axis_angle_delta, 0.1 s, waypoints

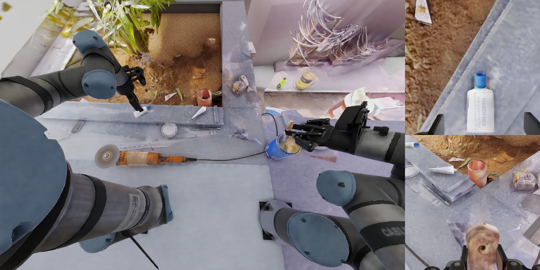R 327 -312 200, 50 55 -67, 74 -67 -1, 33. L 496 352 97, 0 0 -100, -84 -54 0, 87. Camera 116 4 648, 37 3 -93, 3 -100 -2

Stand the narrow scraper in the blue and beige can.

right position: -0.7 -0.9 -2.4; rotation: -0.86 0.52 -0.01 0.6; gripper: 0.0
left position: 0.0 0.0 0.0; rotation: -0.15 -0.74 -0.65 0.2; gripper: 8.7
